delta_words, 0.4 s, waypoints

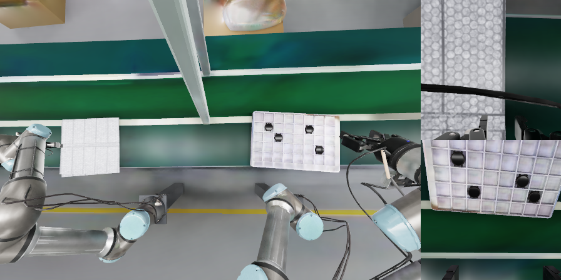R 443 558 73, -1 87 49, -100 -1 -2, 88. L -958 953 59, 0 100 0, -100 0 -4, 32. Camera 985, -5 99 9, 100 5 0

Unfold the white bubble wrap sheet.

L right 1 down 14 away 4 tipaway 0 close 1
